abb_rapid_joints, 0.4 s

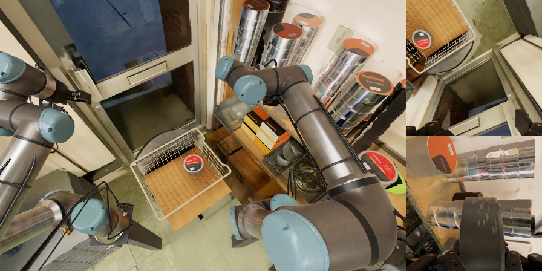R joints 100 -105 103 -69 -151 201, 349 -400 336, 0 -89 -46, 1 -46 89, 51. L joints 72 -125 112 -103 -82 -15, 378 418 305, 46 1 -89, 1 100 2, 88. Camera -162 -43 889, 54 -2 -84, -3 -100 0
T_ROB_R: MoveAbsJ [100.4,-104.9,102.6,-69.0,-151.0,201.3], vmax, fine, tool0;
T_ROB_R: g_MoveTo 51.4;
T_ROB_L: MoveAbsJ [72.2,-125.3,112.4,-102.9,-81.5,-15.2], vmax, fine, tool0;
T_ROB_L: g_MoveTo 87.6;

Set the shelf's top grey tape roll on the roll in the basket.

T_ROB_R: MoveAbsJ [108.7,-85.1,95.9,-79.2,-148.3,205.4], vmax, fine, tool0;
T_ROB_R: g_MoveTo 11.7;
